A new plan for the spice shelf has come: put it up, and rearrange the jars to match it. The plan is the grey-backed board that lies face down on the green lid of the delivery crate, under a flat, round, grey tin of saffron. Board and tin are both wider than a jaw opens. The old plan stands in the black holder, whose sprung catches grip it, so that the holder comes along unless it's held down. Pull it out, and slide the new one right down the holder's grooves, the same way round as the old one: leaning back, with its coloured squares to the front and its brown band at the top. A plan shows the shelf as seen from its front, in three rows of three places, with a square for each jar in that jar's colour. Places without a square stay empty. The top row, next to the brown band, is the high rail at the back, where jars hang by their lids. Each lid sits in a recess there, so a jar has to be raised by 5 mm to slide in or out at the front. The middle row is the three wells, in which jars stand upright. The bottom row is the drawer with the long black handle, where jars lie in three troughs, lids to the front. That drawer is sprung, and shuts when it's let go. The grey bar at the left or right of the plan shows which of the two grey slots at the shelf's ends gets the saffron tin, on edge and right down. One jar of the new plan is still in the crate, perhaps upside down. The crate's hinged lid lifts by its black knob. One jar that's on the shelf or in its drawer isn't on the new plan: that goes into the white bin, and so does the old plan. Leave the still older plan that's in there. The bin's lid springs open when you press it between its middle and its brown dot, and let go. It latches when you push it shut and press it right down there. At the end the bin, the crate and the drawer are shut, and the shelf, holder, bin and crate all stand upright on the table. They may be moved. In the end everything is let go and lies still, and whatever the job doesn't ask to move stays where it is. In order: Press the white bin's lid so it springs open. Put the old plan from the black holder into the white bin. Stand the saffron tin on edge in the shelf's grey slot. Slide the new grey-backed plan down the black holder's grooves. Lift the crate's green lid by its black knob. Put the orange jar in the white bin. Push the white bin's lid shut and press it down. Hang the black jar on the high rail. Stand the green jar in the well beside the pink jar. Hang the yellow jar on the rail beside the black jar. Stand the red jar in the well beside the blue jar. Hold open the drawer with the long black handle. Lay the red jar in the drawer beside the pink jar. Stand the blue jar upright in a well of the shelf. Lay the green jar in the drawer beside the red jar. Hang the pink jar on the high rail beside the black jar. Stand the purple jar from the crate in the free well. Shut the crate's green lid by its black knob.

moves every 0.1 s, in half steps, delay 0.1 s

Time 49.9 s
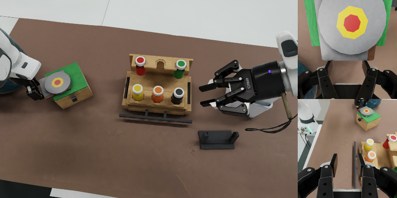C565 R535611301421561504505500600039e595555180 L393676337499600499548500412067e399556231

L543504521
L534504516
L526504511
L517504506
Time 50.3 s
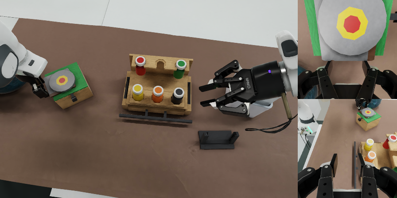C565 R535611301421561504505500600039e595555180 L397676339498600500548500412067e400557233

L512504502
L504488497
L491472491
L495448493499502496500
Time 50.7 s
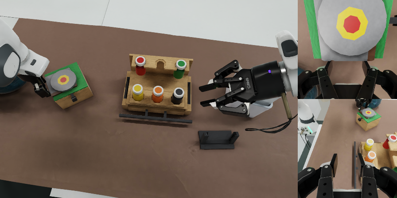C565 R535611301421561504505500600039e595555180 L398676340499600500549500413067e400557233

L503426492
L538432497499518496500
L567446501499532496500
L566468497499534496500
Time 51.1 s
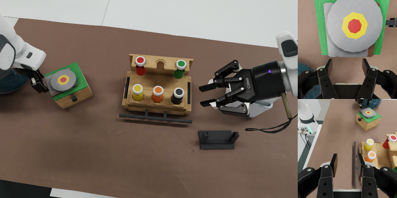C565 R535611301421561504505500600039e595555180 L400669342499600500546500411067e400556232

L575484500497538496500
L577490504497540496500
L565494506497536496500
L572498511498538498500
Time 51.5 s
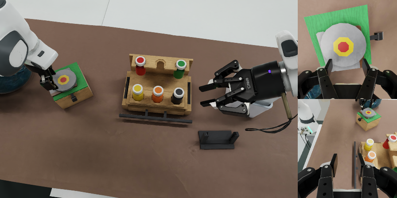C565 R535611301421561504505500600039e595555180 L411666344499600501531501405067e401556232

L575500516496542499500
L567500515496538499500
L563500516496536499500
L552500513496532499500
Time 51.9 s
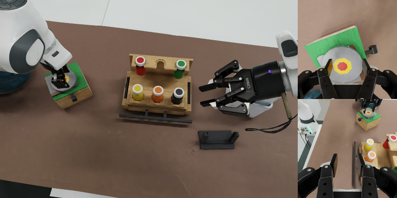C565 R535611301421561504505500600039e595555180 L423666346499600501514501401067e403557235

L544498510496530499500
L533498508496526499500
L517498504496518499500
L506496499496512499500
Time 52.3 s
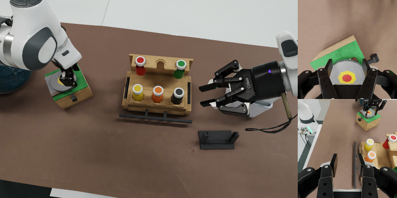C565 R535611301421561504505500600039e595555180 L430667348499600501502501400067e405558239

L497506496498508498500
L497512494498508498500
L495518495498508498500
L495514495498508498500
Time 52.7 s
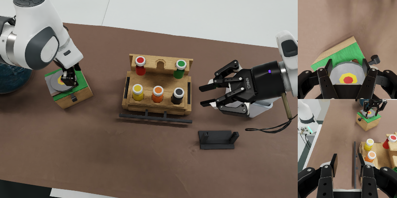C565 R535611301421561504505500600039e595555180 L431668348499600500501500400067e405558240

L497516496500506498500
L497516496500506498500
L496518497500506498500
L495520495500506498500
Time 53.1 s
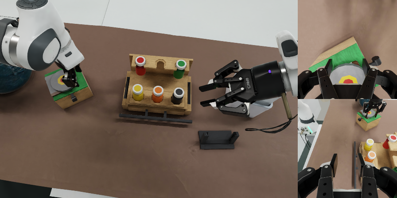C565 R535611301421561504505500600039e595555180 L431670349499600499500499400067e405559241

L495516495502506498500
L495510495502506498500
L495504493502506498500
L495502493500506498500
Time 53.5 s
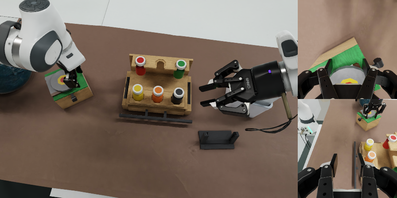C565 R535611301421561504505500600039e595555180 L431672349499600499500499400067e406559242

L495500493500506498500
L495500493500506498500
L495500493
L495500493
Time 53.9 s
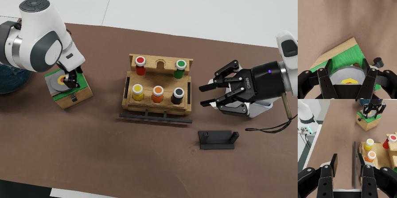C565 R535611301421561504505500600039e595555180 L431672349499600499499499400067e406559242

L495498495
L495496495
L496494497
L497494496
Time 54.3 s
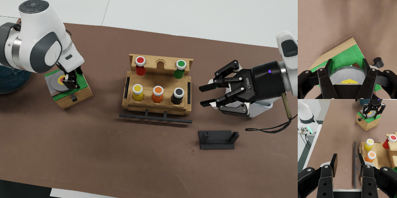C565 R535611301421561504505500600039e595555180 L431673348500600499497499400067e405559242

L497494496
L499496496
L499498496
hold
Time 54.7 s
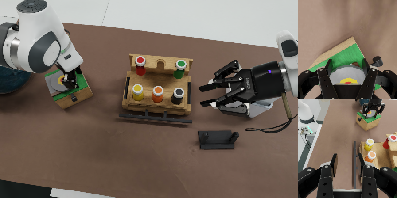C565 R535611301421561504505500600039e595555180 L431672348500600499498499400067e405559242

hold
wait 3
L490500503
L480500503
L470500502
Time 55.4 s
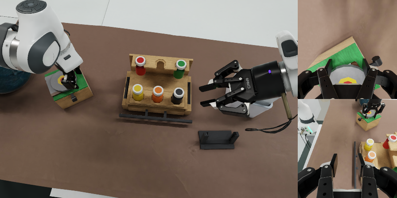C565 R535611301421561504505500600039e595555179 L430672348500600499498499400067e405559241

L464500501
L464500501
L464500499
L464498499
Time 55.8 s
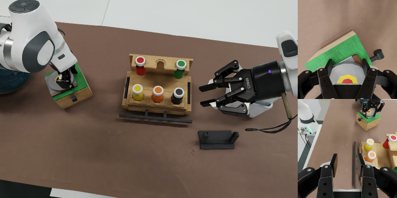C565 R535611301421561504505500600039e595555179 L425672348500600499498499400067e404559241

L464498499
L464498499
L464498499
L464498499
